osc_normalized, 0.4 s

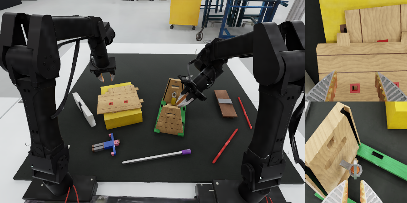R 288 -94 134, -24 65 -72, 94 34 -1, 10. L 408 220 165, 22 2 -97, 24 -97 3, 34. Camera -208 -4 563, 76 3 -65, 4 -100 0

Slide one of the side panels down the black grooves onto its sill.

[0.000, 0.000, 0.000, 0.000, 0.000, 0.000, 0.77, 0.128, 0.089, -0.109, 0.022, 0.021, 0.036, 0.25]
